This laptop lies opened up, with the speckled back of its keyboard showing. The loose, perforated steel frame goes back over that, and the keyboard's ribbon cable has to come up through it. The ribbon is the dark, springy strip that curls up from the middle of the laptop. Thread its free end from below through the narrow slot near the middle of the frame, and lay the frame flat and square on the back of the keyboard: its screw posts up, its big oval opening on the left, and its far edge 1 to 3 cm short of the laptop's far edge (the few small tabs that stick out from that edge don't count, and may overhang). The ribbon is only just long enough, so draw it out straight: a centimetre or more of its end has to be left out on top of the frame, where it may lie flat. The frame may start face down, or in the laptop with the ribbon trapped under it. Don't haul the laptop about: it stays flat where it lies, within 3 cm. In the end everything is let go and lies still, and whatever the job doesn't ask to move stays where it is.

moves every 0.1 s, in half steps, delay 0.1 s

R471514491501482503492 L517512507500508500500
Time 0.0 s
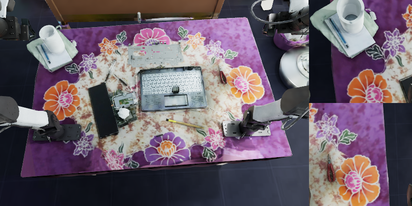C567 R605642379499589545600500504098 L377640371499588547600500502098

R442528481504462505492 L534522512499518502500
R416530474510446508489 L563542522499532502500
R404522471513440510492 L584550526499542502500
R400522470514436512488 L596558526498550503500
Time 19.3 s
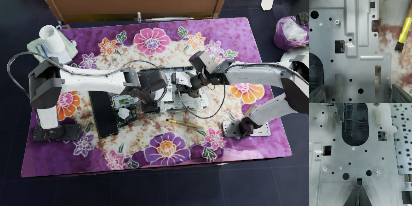C567 R520702345435576494492501600001 L499703331536593503509500400065

R499494502
R497484517 L498492515
R494472531 L497484530
R488462546 L498478540
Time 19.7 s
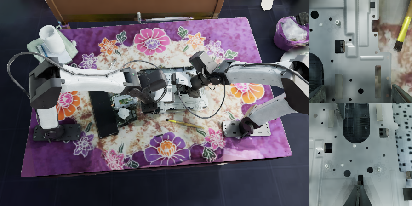C567 R520701345436577493493503600001 L499703331535594502509499400065

R487460557506498506500 L495480550
R487468557506496506500 L494486552
R488476558504494505500 L494494552
R487480559504494505500 L492500551
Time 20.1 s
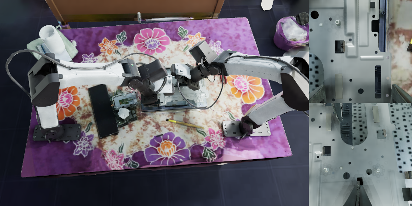C567 R519697352436577494495503600001 L499698338536593503510499401065

R487482559504492505500 L491502552
R488492555506492506500 L491512545
R488502550506492506500 L494520540
R492504535504494505500 L494520524
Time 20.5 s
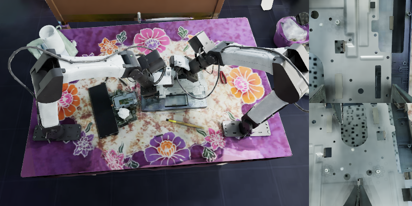C567 R518696360436577493494504600001 L498698346536593504511500401065

R492506530504494505500 L496520519
R491506529506496506500 L500520516
R490508531506496506500 L497524517
R493504526504496505500 L496520511
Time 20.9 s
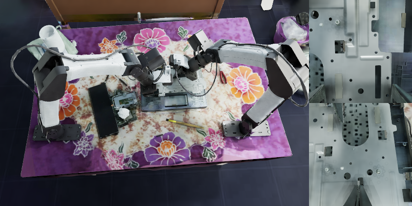C567 R518699363436577493493504600001 L498701349536593504510500401065

R495502522504496505500 L493522508
R493502521506496506500 L494524506
R493502521506496506500 L493524505
R494506519504496505500 L489530503
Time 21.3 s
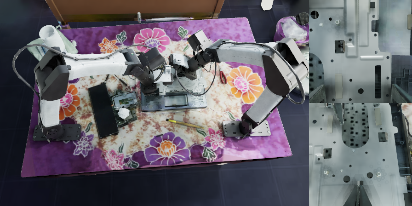C567 R518700365436577493493504600001 L498702351537593504510500401065

R494508519504496505500 L490532501
R493508517504498505500 L488532500
R492504514504496505500 L488528498
R493500512504496505500 L487524495496504503490
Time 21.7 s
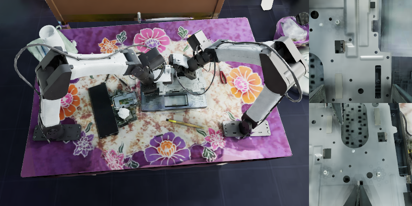C567 R518702366436577493493503600001 L498703352537593504511500401065

R494498510503496504500 L488524493496506503490
R492498510503496504500 L488522493496506503490
R494498510503496504500 L488522493496506503490
R494498510 L490520494496504503490
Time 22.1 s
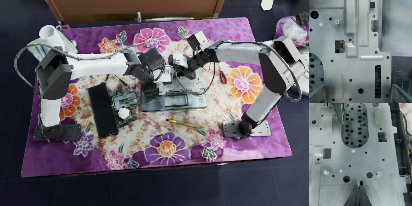C567 R518702366436577492492504600001 L498704352537593504510500401065

R495494509 L490518494
R496492507 L491514495
R497494505 L494510494
R497494505 L496508495
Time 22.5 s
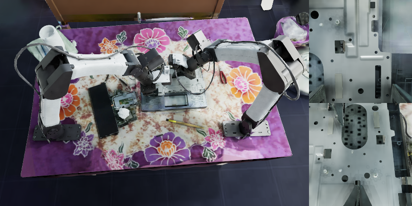C567 R517702367435576492491503600001 L497705352537593503509500400065

L497504498
hold
hold
R501502498500502500534
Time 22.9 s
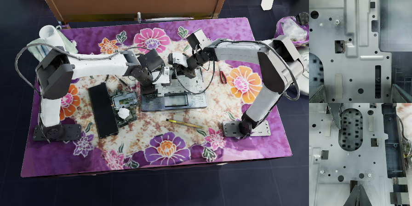C567 R517701367435576493491502600001 L497706351536593502509499400065

R501502498500502500534
R504502497500502500519
R505504496
R505504496
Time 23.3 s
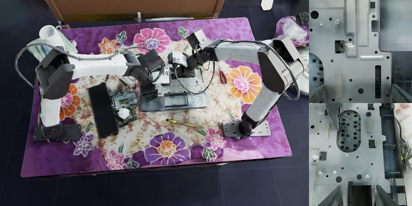C567 R516701368434575493491501600033 L497706351536593502509499400065

R505504496
R510490494
R514474496
R526454498
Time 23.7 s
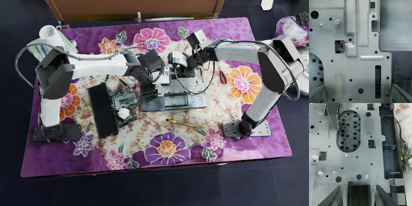C567 R517701367435575493491502600033 L497706351536593502509499400065

R531434506
R535416515508498507500
R536408518510496508500
R538408519511494509500
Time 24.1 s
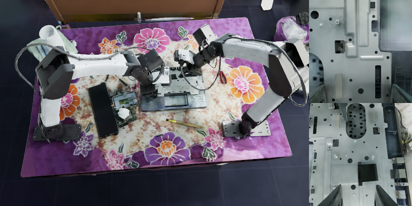C567 R524694366437577491494508600033 L497706351536593502509499400065

R539410517514494508500
R522434514514492508500
R506456510514492508500
R497476505510492506500
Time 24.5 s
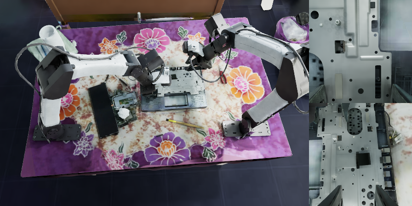C567 R530684368436576492494505600033 L497706351536593502509499400065

R498482503507494504500
R498482503505496503500
R498482503505496503500
R497484505505498503500
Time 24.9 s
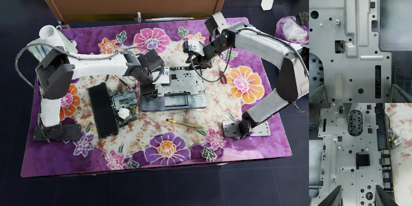C567 R530683368436576492492504600033 L497706351536593502509499400065

R498488503
R499492502
R500494500
hold
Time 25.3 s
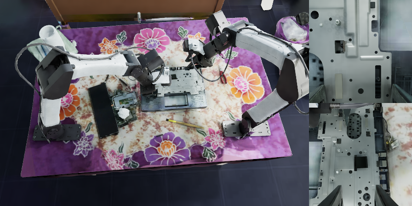C567 R530682369435576493491502600033 L497706351536593502509499400065

hold
hold
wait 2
L503498499500502500518
L503498499500500500518
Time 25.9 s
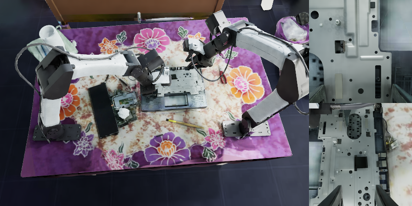C567 R530682369435575493491502600033 L497706351536593502509499400066

L502498501501500498515
hold
hold
hold
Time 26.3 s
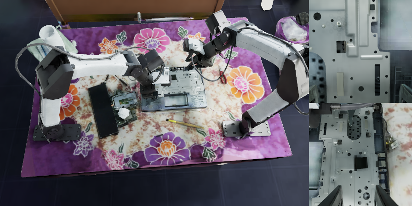C567 R530682369435575493491502600033 L497706351536593502509499400081

L502484501
L500470500
L491440500501500498505
L487408502503500495505
L476374505505500491500
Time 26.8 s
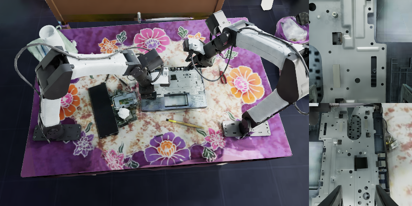C567 R530682369435575493491502600033 L494705350532595500509497400085

L469352510507500488500
L480388512507502488500
L497434510506504490500
L503476504503504495500
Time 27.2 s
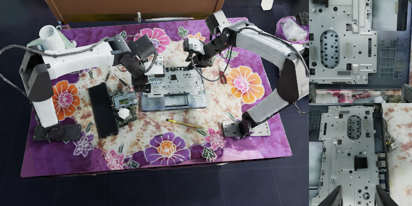C567 R530681369435575493491502600033 L490687351535594502510499401086

L500492500
L500492500
L500492500
L500492500
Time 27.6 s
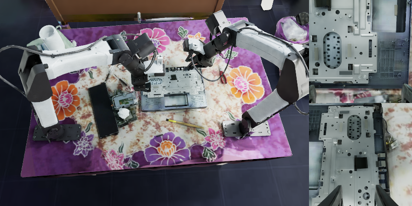C567 R530681369435575493491502600033 L490686351535594503510499400086

L502492501
L502492501
L503492499
L503492499
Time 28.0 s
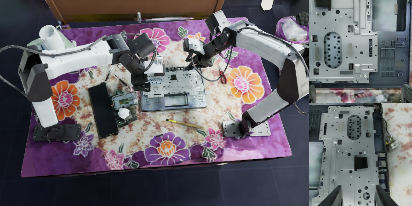C567 R530681369435575493491502600033 L489686351535594503509499400086

L501494498
L501494498
L501494498
L500496500
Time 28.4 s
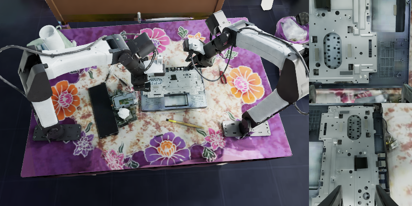C567 R530681369435575493491502600033 L490686351536593502509499400086

L500496500
hold
hold
hold
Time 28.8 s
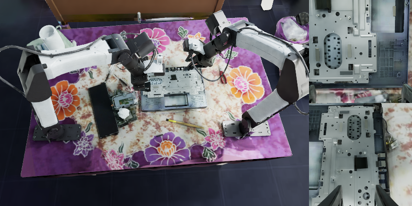C567 R530681369435575493491502600033 L490685351536593502509499400086

hold
hold
hold
hold
